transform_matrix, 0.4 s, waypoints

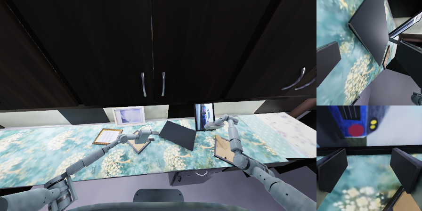R 696 -542 30, 27 0 -96, 5 -100 2, 68. L 574 29 108, 32 -81 -50, 18 -46 87, 88. Base. Camera 119 0 858, 77 0 -64, 0 -100 0
right matrix: 0.961 0.053 0.272 0.696 0.055 -0.998 -0.002 -0.542 0.271 0.017 -0.962 0.030; gripper: 0.068
left matrix: 0.930 0.177 0.323 0.574 0.368 -0.463 -0.806 0.029 0.008 0.868 -0.496 0.108; gripper: 0.088
base: 0.000 0.000 0.000

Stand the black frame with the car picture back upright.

right matrix: 0.961 0.056 0.270 0.690 0.058 -0.998 0.001 -0.539 0.270 0.014 -0.963 0.030; gripper: 0.067
left matrix: 0.929 0.177 0.324 0.574 0.369 -0.464 -0.805 0.029 0.008 0.868 -0.497 0.108
